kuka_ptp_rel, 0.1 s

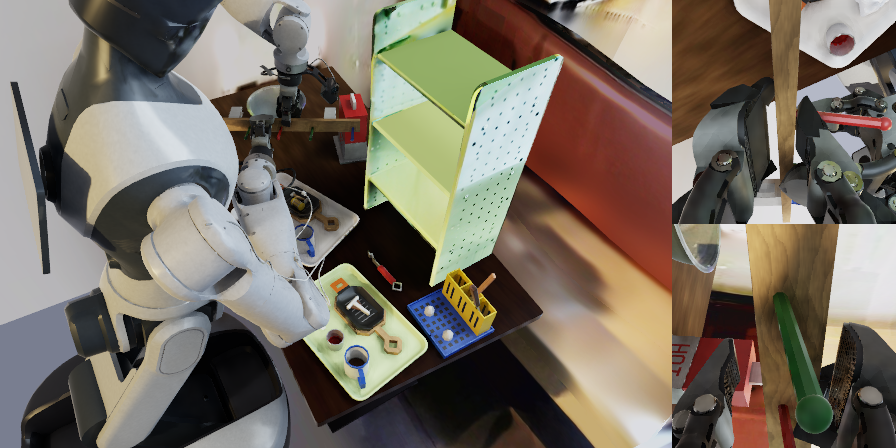R joints -55 -82 9 -97 -154 -7 18, 292 271 234, 45 89 -4, -1 5 100, 55. L joints 131 46 -128 -109 -33 10 -66, 346 243 252, -13 1 -99, -52 -85 6, 10. Camera -40 -735 1077, 31 57 -76, 88 -47 0

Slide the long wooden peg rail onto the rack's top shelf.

R: PTP_REL {A1 0.01, A2 0.06, A3 0.04, A4 -0.15, A5 0.04, A6 -0.06, A7 0.05}
R: GRIP(12.9)
L: PTP_REL {A1 0.00, A2 0.01, A3 0.09, A4 0.00, A5 0.00, A6 0.00, A7 0.09}
L: GRIP(0.0)
